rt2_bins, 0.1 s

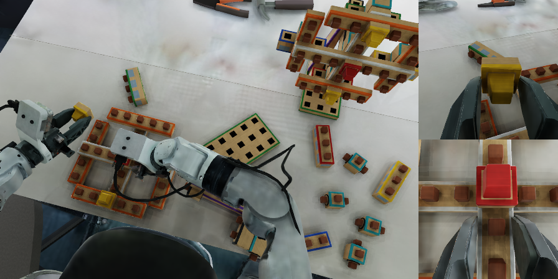R 258 170 39, 2 62 -78, 100 -4 0, 31. L 297 284 135, 89 -30 -33, -31 -95 1, 30. Camera 90 -33 687, 37 9 -92, 24 -97 0

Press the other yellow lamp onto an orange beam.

0 128 128 128 128 128 128 255 128 128 128 128 128 128 255
